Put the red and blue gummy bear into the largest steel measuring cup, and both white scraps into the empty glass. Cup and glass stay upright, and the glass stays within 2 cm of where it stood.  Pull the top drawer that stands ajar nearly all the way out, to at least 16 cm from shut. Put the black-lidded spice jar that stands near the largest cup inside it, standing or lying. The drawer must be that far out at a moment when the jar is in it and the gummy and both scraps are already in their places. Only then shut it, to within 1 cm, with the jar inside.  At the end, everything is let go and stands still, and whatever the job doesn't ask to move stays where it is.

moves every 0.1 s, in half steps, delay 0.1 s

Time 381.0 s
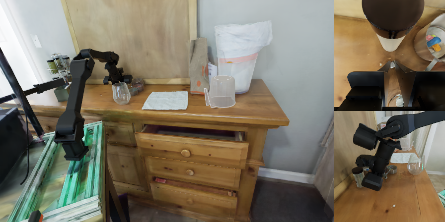C527 R412590510507591542599500485009

hold
hold
R498504498
R498504498
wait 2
R498482502498500500523
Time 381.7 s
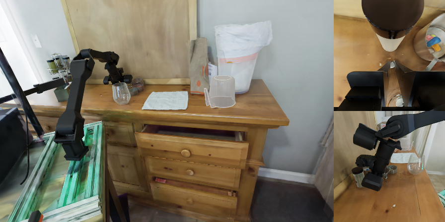C527 R412590510507591542599499485009

R496460504498500500523
R498464504502500500512
R500480504
hold
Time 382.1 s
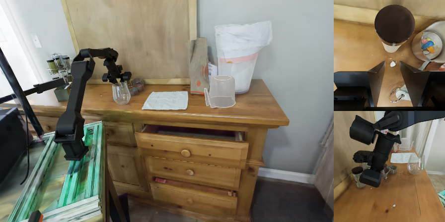C527 R411586511507591541599500485031

R500496502
R500494502
R500494500
R500496500
hold
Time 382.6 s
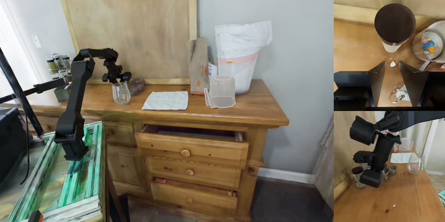C527 R411586511507591541599500485031

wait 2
R502504502
R500506504
R498506504
R498506504
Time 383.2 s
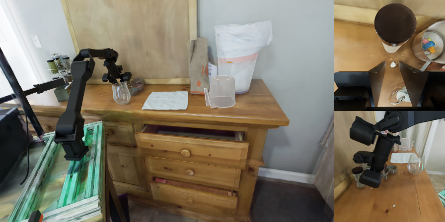C527 R411586511507591541599500485031

R498508502
R500508500
R500510500
R500508500
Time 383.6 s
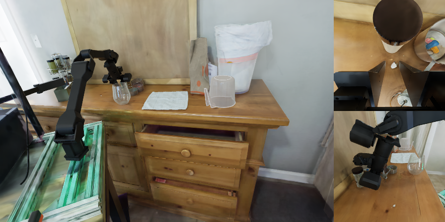C527 R411588511506591541599500485031

R500506500
R500506498
R502508500
R500508500
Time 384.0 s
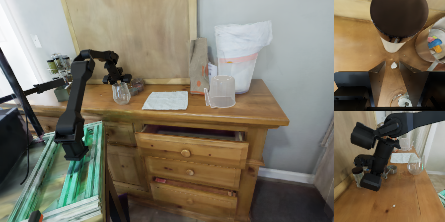C527 R411590511506591541599500485031

R500508500
R500508498
R500508498
R500508500
